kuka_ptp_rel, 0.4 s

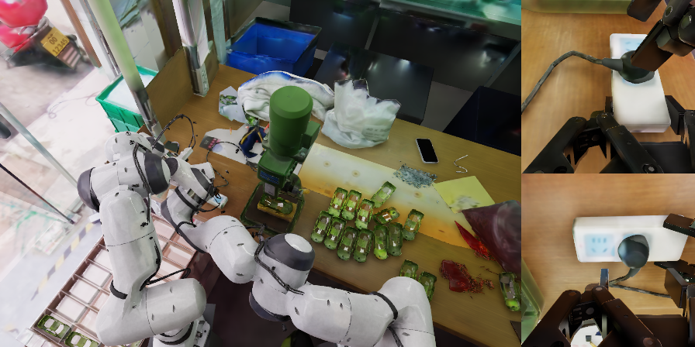R joints -95 -70 129 -64 29 119 68, 503 294 78, 33 -17 -93, 41 91 -3, 60. L joints 22 50 -1 -93 -35 96 -32, 518 334 21, -35 -76 -56, -92 39 5, 54. Camera -91 46 1138, 54 3 -84, 8 -100 1

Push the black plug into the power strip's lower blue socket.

R: PTP_REL {A1 -0.84, A2 -2.79, A3 1.22, A4 0.57, A5 1.41, A6 2.46, A7 0.19}
R: GRIP(47.7)
L: GRIP(13.4)
